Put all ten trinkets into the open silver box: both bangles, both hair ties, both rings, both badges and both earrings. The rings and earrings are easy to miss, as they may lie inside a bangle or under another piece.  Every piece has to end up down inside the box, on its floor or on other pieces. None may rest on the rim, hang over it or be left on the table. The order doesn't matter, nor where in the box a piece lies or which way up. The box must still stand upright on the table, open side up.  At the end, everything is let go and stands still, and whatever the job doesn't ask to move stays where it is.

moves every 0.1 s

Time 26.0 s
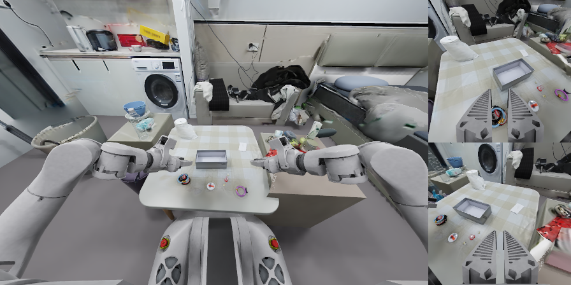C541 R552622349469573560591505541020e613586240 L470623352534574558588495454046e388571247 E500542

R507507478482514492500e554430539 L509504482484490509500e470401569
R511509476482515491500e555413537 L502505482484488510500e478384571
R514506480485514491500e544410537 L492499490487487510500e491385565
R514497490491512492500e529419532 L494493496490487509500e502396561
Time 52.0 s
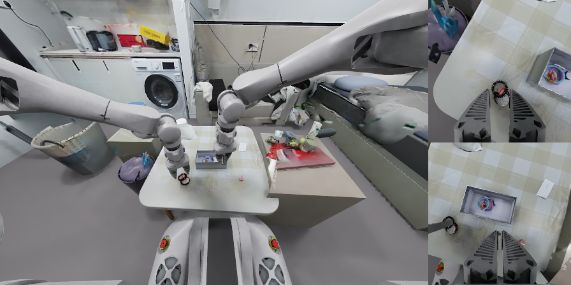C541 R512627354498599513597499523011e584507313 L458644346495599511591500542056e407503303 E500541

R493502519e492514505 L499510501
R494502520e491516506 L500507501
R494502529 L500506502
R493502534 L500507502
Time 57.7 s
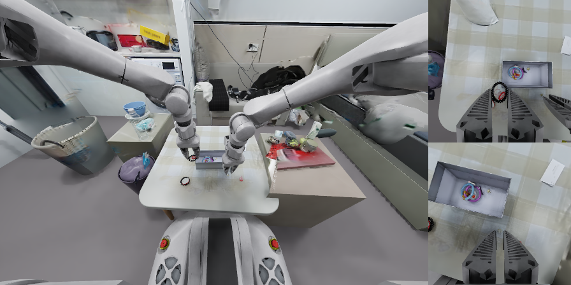C541 R523646349497599513597500524020e592516312 L475624362501599514600499501045e426487306 E500541

R500513500 L524503521499506500500e521516516
R500510500 L522504522499506501500
R500509501e500511501 L522504522499506501500
R500508500e501510501 L522512520499506501500
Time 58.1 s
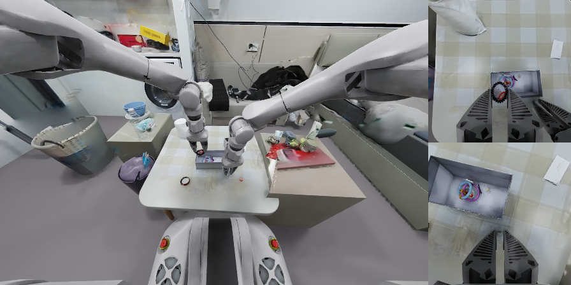C541 R523649350497599513597500524020e592519312 L485625372502599514600499494045e435492312 E500541

R500507499 L521520519499506500500
R500504501501500499495 L512530509499504500500e513529513
R500503501501500499495 L504536499e502530511
R500502500500500500494 L498532495
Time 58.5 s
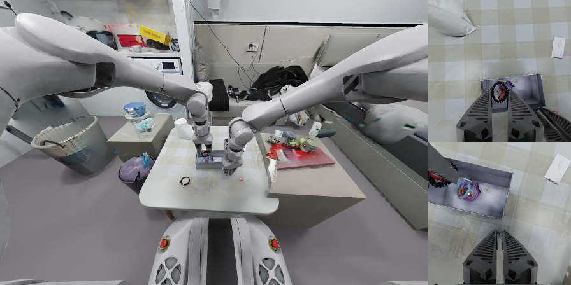C541 R523650350497599513597500523015e592520313 L489635375503599513599499489045e441501316 E500541

R500502499500500500494 L499523497
R500501499500499500495 L501511499500500500514
R499501499500499500495 L500504499500500500509
R499501499500500500495 L499488500
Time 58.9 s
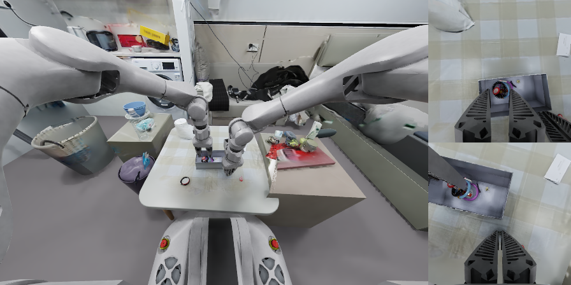C541 R523650350497599513597500523008e592520313 L489638375503599513599499490054e440503317 E500541

R499501499500500500495 L499475500
R500491498500500500495 L493468489500496501500e480482491
R501481497500500500495 L487469478500492501500e470479486
R501468498500500500507 L482483472500489500500
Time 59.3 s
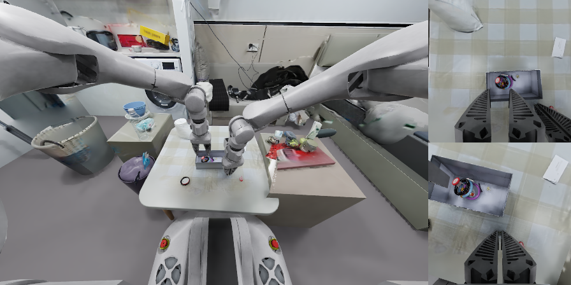C541 R523646348497599513597500523008e593518312 L486628369501599513600500497054e433497313 E500541

R501463498 L480494471500488499500
R502461499 L479500469500487500500
R502475501 L487499482500492500500
R501480501 L488500481500492500500
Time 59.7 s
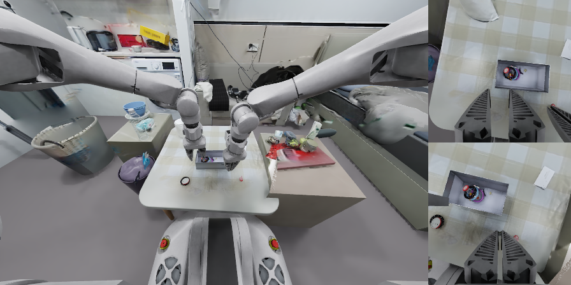C541 R523635347497599513597500523008e595511310 L479627359499599513599499512054e422495308 E500541

R501479498 L483501474500489500500
R501475499 L482501468500488499500
R501484501 L488501480500492500500
R500493502 L488500482500493500500
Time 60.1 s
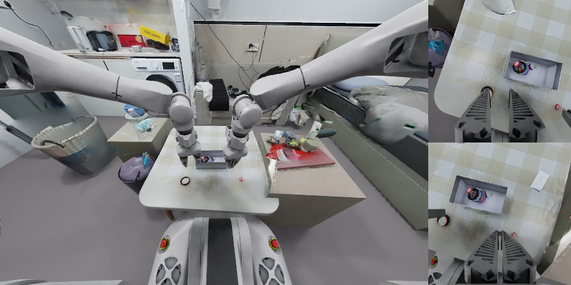C541 R524629347497599513597500523008e596507308 L474628351498599513597499524054e414495304 E500541

R500497500 L487500479500492500500
R500497500e496491499 L486501478500491500500
R500497501e496490499 L489500483500493500500
R499497502 L491500486499495500500
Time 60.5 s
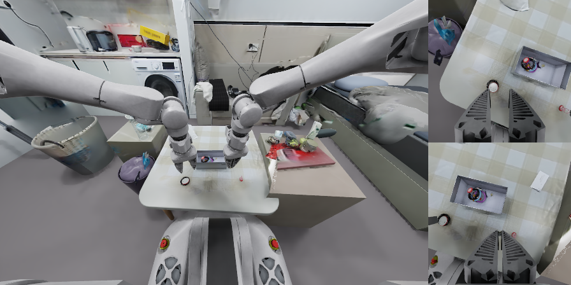C541 R523628346497599513597500524008e595505308 L469628343497599513594499535054e408495300 E500541

L493500489499495500500
L494500490499496500500
L495500492499497501500
L495500493499497501500
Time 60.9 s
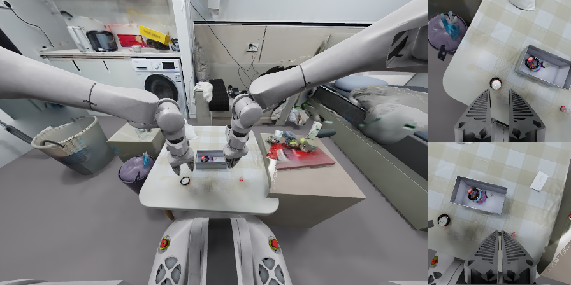C541 R523628347497599513597500524008e595505308 L467628340497599513592498539054e406495298 E500541

L496500494
L497500495499498501500
L497500494499497501500
L496500494
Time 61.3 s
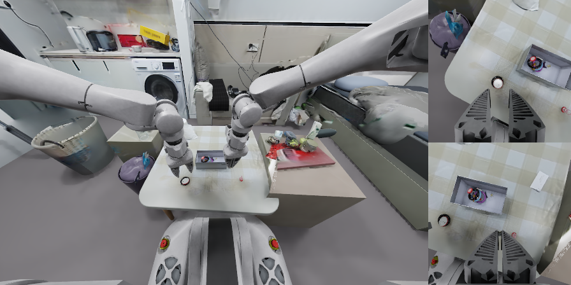C541 R523628347497599513597500524008e595505308 L466628338496599513591498541054e405495297 E500541

L497500495
L498500497
Re498495500 L499500498
Re498495500 L498501499
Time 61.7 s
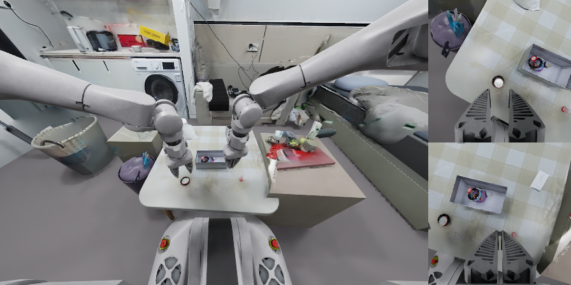C541 R523628346497599513597500523008e595504308 L465628337496599513591498542054e404495297 E500541

L498501499
hold
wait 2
R493500511 L498511502
R486499521 L497521504
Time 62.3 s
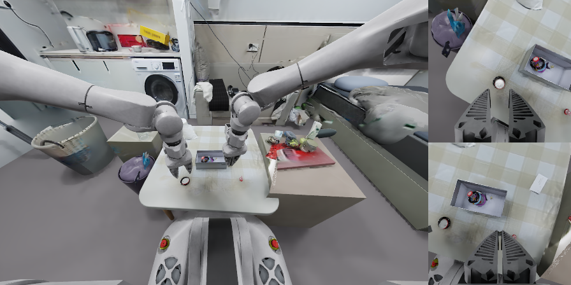C541 R522627351497599514597500523008e592504309 L464630338495599512590499543054e405496298 E500541

R481501525 L497529504
R480502526 L498531504
R479502526 L498531504
R486503515e484517508 L498521502
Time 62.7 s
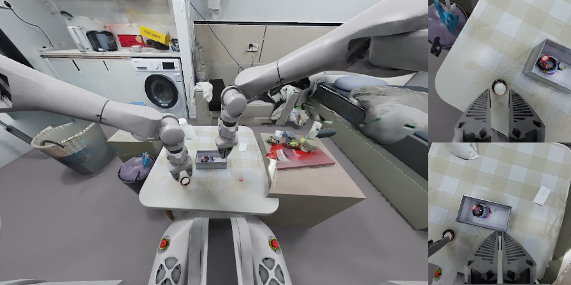C541 R515627361497599514597500523008e584508313 L463640339495599512591499542054e407501302 E500541

R486506515e483520508 L499515501
R486508522 L500515503
R483508524 L500516503
R489521512 L500513502
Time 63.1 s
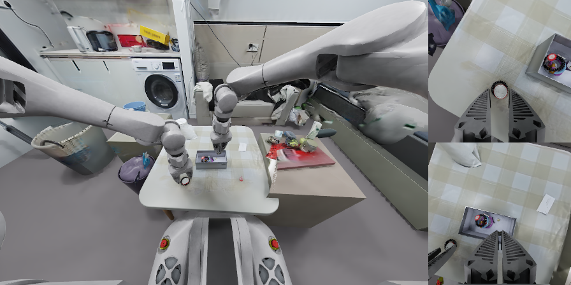C541 R509628371497599514597500523008e575516317 L463647340495599511591500542054e409504304 E500541

R494535502 L500511501
R499529498e496527502 L500507501
R500529498e498529501 L500505501
R502536497 L500505502
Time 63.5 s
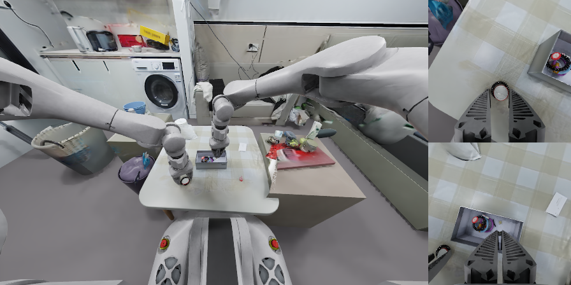C541 R508639372497599514597500523008e573525318 L463649340495599511591500542054e410505305 E500541

R502528496 L500504502
R500520496 L501503502501500500495
R501519499 L501502502501500500495
R502514498499499499514 L501502501500500500494
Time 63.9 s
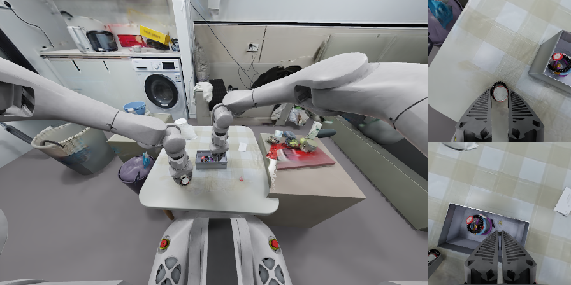C541 R508647372497599513597500523010e572530318 L462650340495599512590500543048e410506306 E500541

R501506498499499499509e499510499 L501501501500500500494
R501491498e504501500 L502501500500500500494
R503480497 L502500500500500500494
R502469498 L501500501500500500494
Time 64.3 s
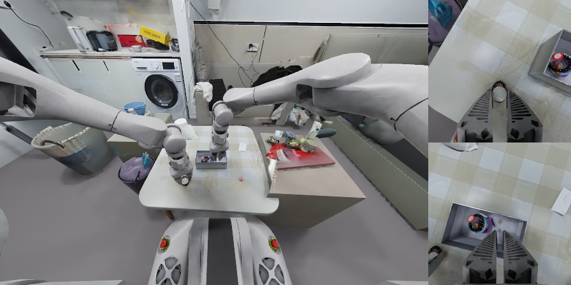C541 R508642371497599512597500523017e573529318 L462650340495599512590500543040e410506306 E500541

R501463500 L501500500500500500494
R501463500 L501500500500500500495
R511473490501500500511 L500500500500500500495
R521482481501500500511 L500500500500500500507
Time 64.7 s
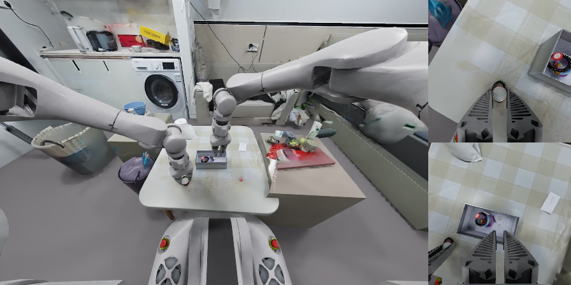C541 R510630368497599513597500524023e578521317 L463650341495599512591500542040e410506306 E500541

R524488481500500500507
R525494480 L500495499
R528498477 L500490499500502500500
R529500477e528480487 L500487500
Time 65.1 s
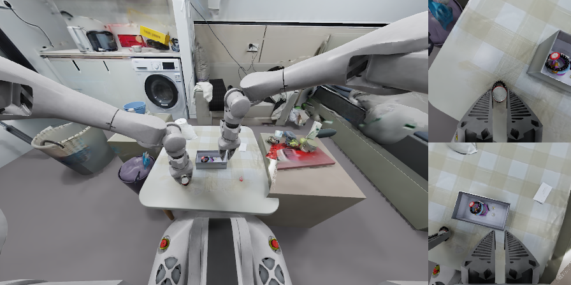C541 R520629358497599512597500524026e591516313 L463648340495599512591500542040e410505305 E500541

R529500477e526479486 L501482499500505500500
R526496479 L501478498500509500500
R525497478 L500476498500510500500
R524499478 L499476499501510500500
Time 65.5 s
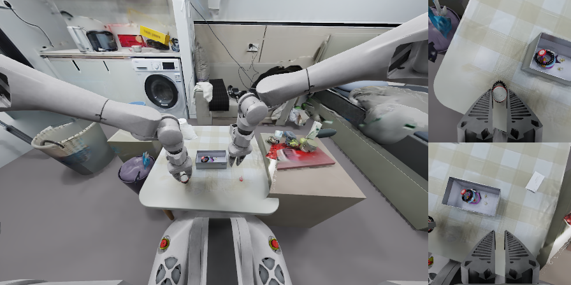C541 R530629349497599512597500524026e601510306 L464640339497599512595500531040e407499302 E500541

R522499481 L500477500501509500500
R519499485e514487487 L500480500500508500500e502480492
R516500488e509485489 L499484500500507500500e505480494
R510497493 L500486502501506501500
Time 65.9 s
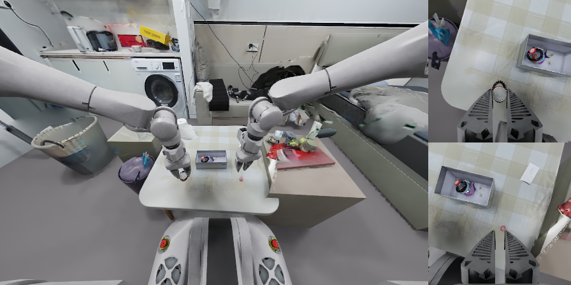C541 R537629342497599512597500523026e607507301 L464633338498599512598499521040e407493298 E500541

R508498494 L500488501501504501500
R507499494 L500491498500504500500
R506500494e502491495 L500493499500503500500
R506500496e500489497 L499495499e507487498
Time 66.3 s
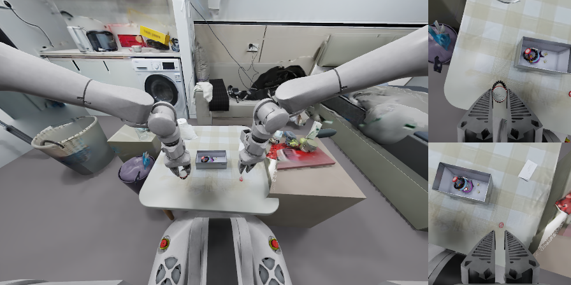C541 R540629339497599512597500523026e609505299 L464630338498599512598500517040e407490297 E500541

R504498498 L499496499500502500500e509486498
R504499497 L500493502501503500500
R504500497 L499494501
R504500497 L499496500500502500500
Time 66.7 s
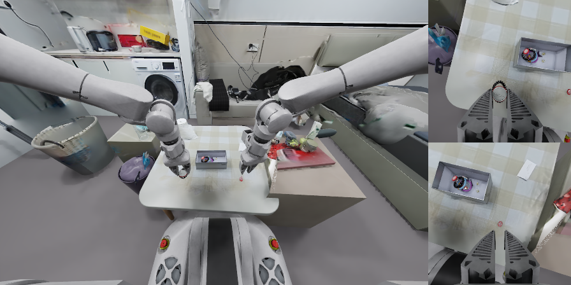C541 R541629338497599512597500523026e610503297 L464628338499599513599499515040e409487296 E500541

R503500498e499493499 L499498499e505492499
R502501499e497493500 Le506493500
L499498501
hold
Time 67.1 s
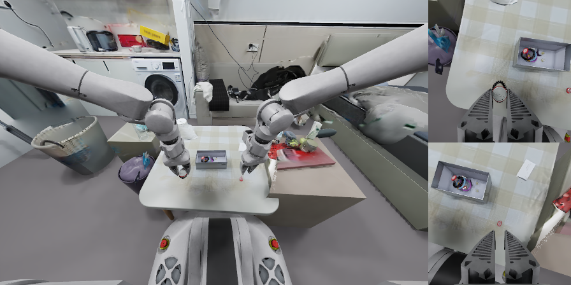C541 R542629338497599513597500523026e610502297 L464628338499599513599499514040e410485296 E500541

hold
hold
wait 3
R499507503500504500500 L508500507500502500500
R498515505500508500500 L517499514500503500500
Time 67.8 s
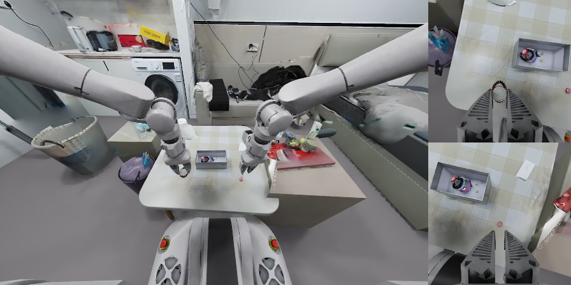C541 R541631339497599513598500520026e609502298 L466627340499599513599499513040e412485297 E500541

R499523504500511499500 L524500519500504501500
R499525504499511499500 L526502521499505501500
R498525504499511500500 L527503522499505500500
R498522503499507500500 L527502522500505500500
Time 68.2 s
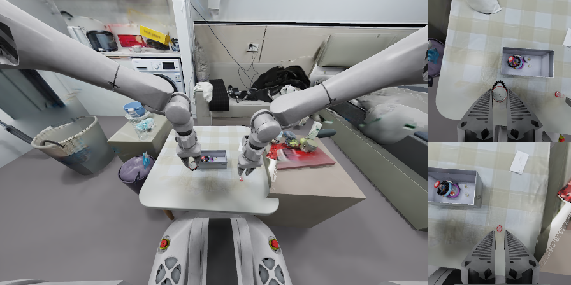C541 R541639342500599514600500506026e607508302 L477626349500599514600499506040e422486304 E500541

R499519500499503500500 L527503521499505501500
R499518500 L527503520499505501500
R499512500 L516506510
R500508499 L516504511499503500500
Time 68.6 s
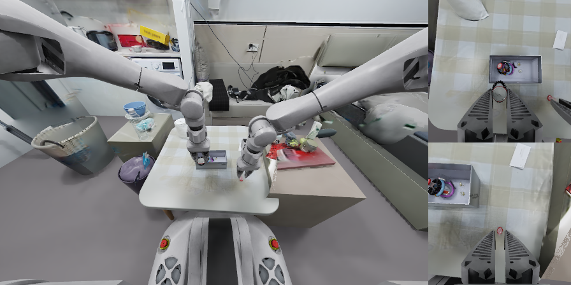C541 R540644342500599513600500505026e605511304 L486627357500599513600500501040e428492309 E500541

R500507500 L523501519499504500500
R501509500 L528501522499504500500
R501507500 L517504511
R501505499 L517504511499503501500
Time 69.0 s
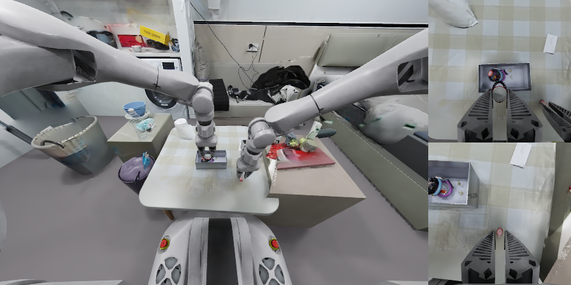C541 R540646342500599513600500505026e605512304 L495626364501599513600500496040e436496313 E500541

R500504499 L523501518500505501500
R500505499e501508500 L529502521500505500500
R500504500e502508500 L519503513500503500500
R501503499500501499495 L516513510500503500500
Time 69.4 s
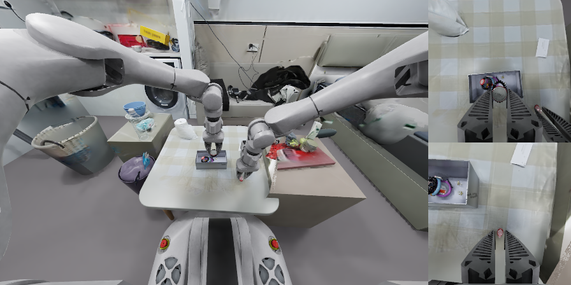C541 R540648343500599513600500504026e605514304 L503627371501599513600500491040e445501316 E500541

R501502499500501499495 L518523513500503500500
R499502499500500500494 L513532508
R499501498499500500494 L506537500
R500501498499500500494 L500525498
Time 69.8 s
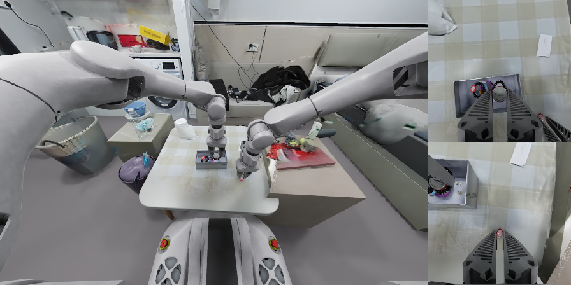C541 R540648343500599513600499504016e605514304 L507638374501599513599500488040e452508318 E500541

R500501499499500500494 L500517499
R500501499500500500494 L500516501
R500500499500500500495 L500512501500500500514
R500500499500500500495 L500504501500500500514
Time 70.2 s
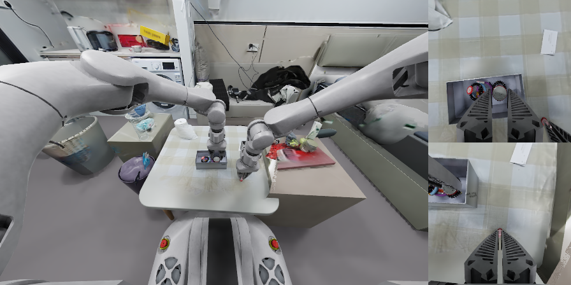C541 R540648342500599513600499504006e605514304 L507642374502599513599500489048e452510319 E500541

R501500500500500500495 L500487501500500500509
R501500500500500500495 L500473500
R500493499500500500495 L494465499500501500507
R500486498500500500495 L487465498501501500507e479479495
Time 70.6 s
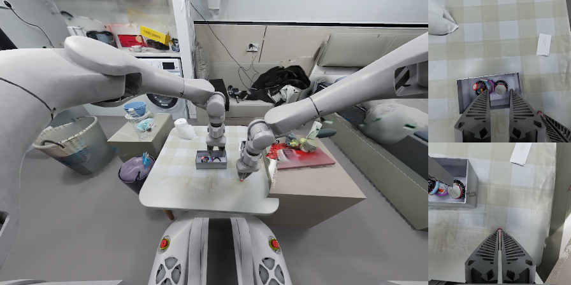C541 R541647342500599513600499504005e606514304 L505633373501599512599500488057e449505318 E500541

R500482499500500500507 L486467498e478480494
R499475499 L478480495500502500500
R499467498 L470490492500503500500
R499463499 L463496490500503500500
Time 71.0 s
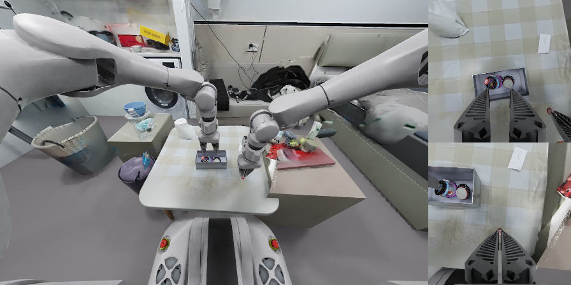C541 R541637340501599512600499504005e607509301 L496626369502599512599500484059e439499315 E500541

R499474500 L475497493
R499480501 L475497493501502500500e483486491
R500480499 L470497491501504500500e480484488
R500477499 L466492493501504500500
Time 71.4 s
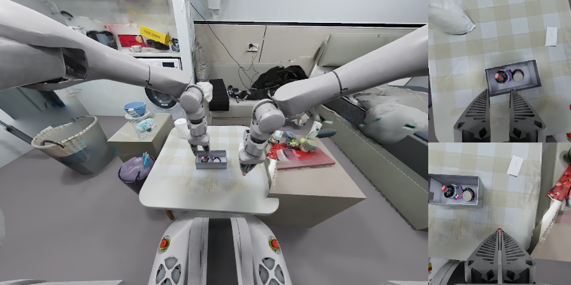C541 R541629339501599512600499504005e609504299 L484626365502599512598500480059e430495312 E500541

R499483500 L477494495
R499491501 L476496494501502500500
R499497500e497490499 L470497491501503500500
Re496490499 L465497489500503500500e474491483
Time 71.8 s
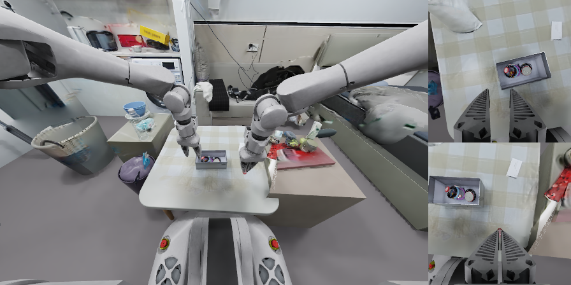C541 R541626339501599512600499504005e609501298 L473625362503599512597500476059e421493307 E500541

R499498502 L476497493e485491488
R500498502 L478494495501502499500
L475495493501503500500
L474497492500502500500
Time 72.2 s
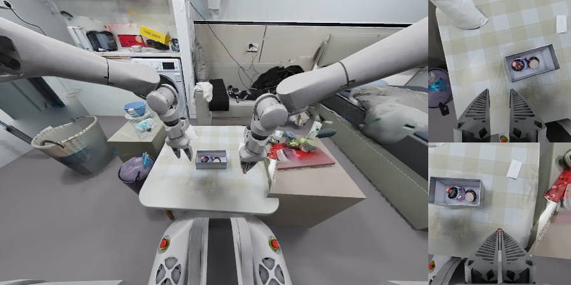C541 R541626339501599513600499504005e608500298 L464624359503599512596500473059e414491302 E500541

L480497494500502500500
L483498496
L491499498
Re497494500 L493499498501501500500
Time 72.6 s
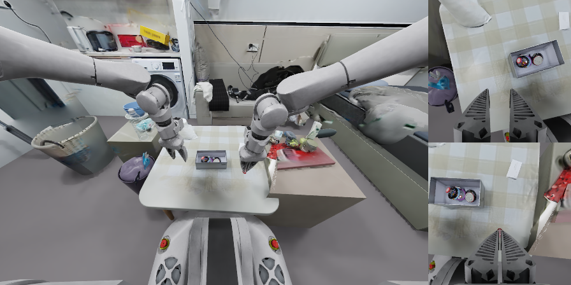C541 R541626339500599513600499504005e608500298 L457623357503599512596500471059e409491299 E500541

Re497494500 L492499498
L491499498500501500500
L493499499
L493500499
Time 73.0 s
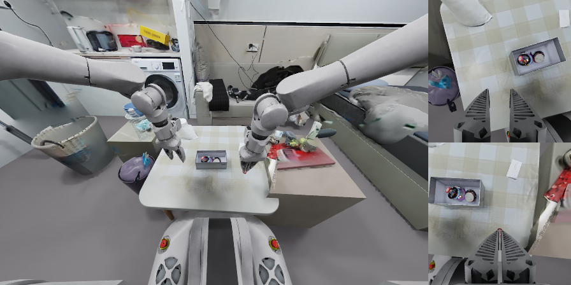C541 R541625339500599513600499504005e608499298 L454623356504599512595500470059e407491297 E500541

L494500499
L494500499500501500500
L494499499
L495499500
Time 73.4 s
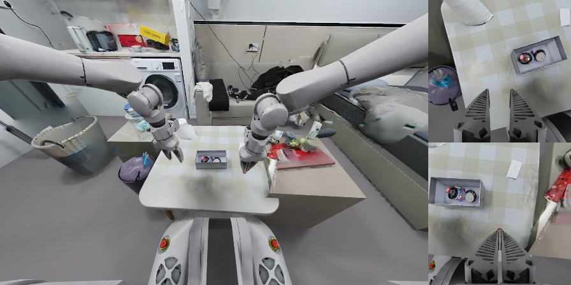C541 R541625339500599513600499504005e607499298 L452623355504599512595500470059e406492296 E500541

L497500501
hold
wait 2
R491500507
R483500515
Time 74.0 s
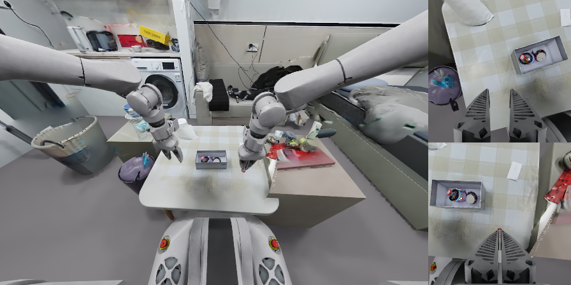C541 R539625342500599513600499503005e606499299 L452623355504599512595500470059e405492296 E500541

R477501520
R475502521499498500500
R474503521
R485505510
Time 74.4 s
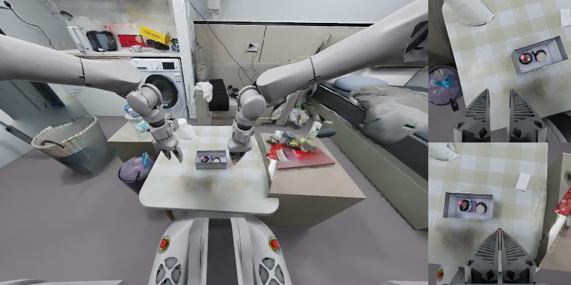C541 R529624352500599514600500505005e598504306 L452623355504599512595500470059e405492296 E500541

R486506509
R478502517499498500500
R475505520
R484505511
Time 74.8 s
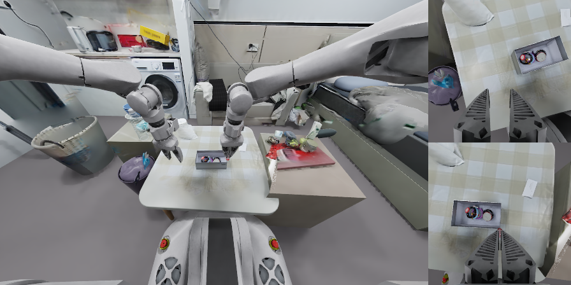C541 R521624360499599514600500506005e591512312 L452623355504599512595500469059e405492296 E500541

R484506510
R477503517
R474504520499498499500
R483505511
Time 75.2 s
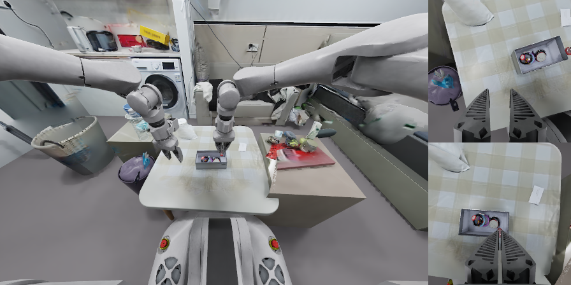C541 R512624368499599514600500507005e582519316 L452623355504599512595500469059e405492296 E500541

R482504511
R477503518
R473504520
R482504511
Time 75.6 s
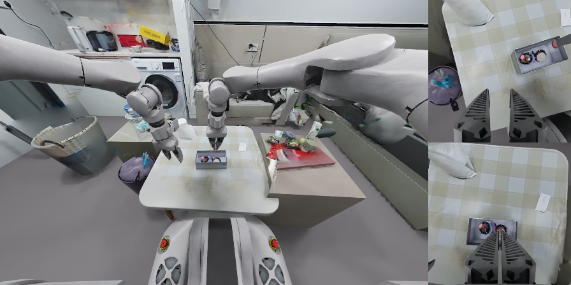C541 R504624376499599514600500507005e571525318 L452623355504599512595500469059e405492296 E500541

R488517506499498500500
R489529507
R492523502
R497527497
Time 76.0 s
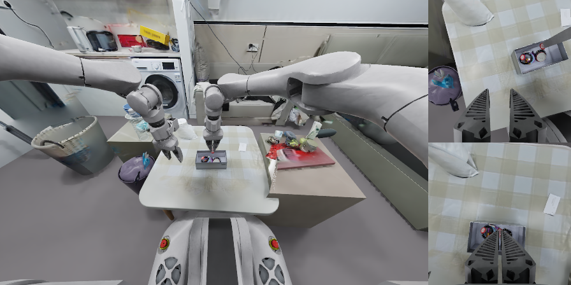C541 R500631379498599514600500508005e564531318 L452623355504599512595500469059e405492296 E500541

R500534498
R501527497
R501520497
R501519499
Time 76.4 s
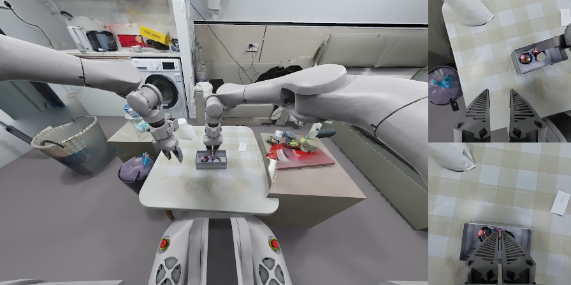C541 R500640379499599514600500508005e563535318 L452623355504599512595500469059e405492296 E500541

R501513498500500499514
R501505498500500499509
R501491498
R502479498
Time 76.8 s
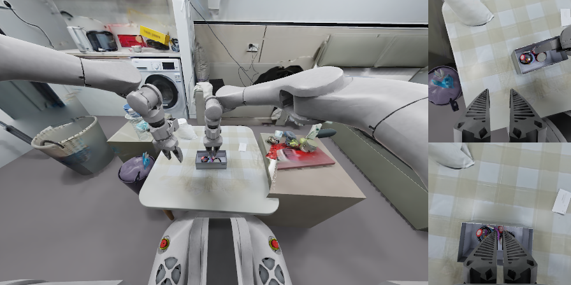C541 R500640378499599513600500508014e563535318 L452623355504599512595500469059e405492296 E500541

R505464495500498500540
R509456491500497500540
R517468483500495500529e533474499
R522484477501494500511
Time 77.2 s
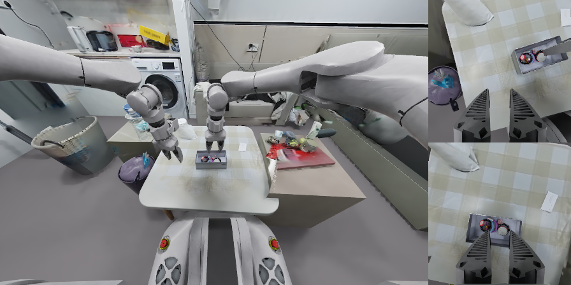C541 R504627372498599513599500514056e572525318 L452623355504599512595500469059e405492296 E500541

R525493476501494500505
R523494478500494500500
R520495480500494500500e524475493
R517496483501495500500e518473493
